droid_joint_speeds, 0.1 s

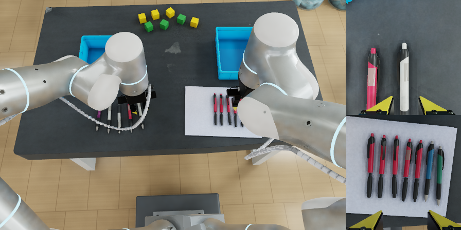R joints 86 -38 -61 137 -9 40 33, 438 -206 142, 0 0 -100, 1 -100 0, 44. L joints -22 -40 22 108 40 40 -45, 481 158 35, 1 -1 -100, 16 -99 1, 23. Camera 72 58 967, 38 -3 -92, -3 -100 1

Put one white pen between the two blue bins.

[0.00, 0.00, 0.00, 0.00, 0.00, 0.00, 0.00, 0.47, 0.05, -0.07, 0.01, -0.01, 0.03, 0.09, -0.02, 0.73]
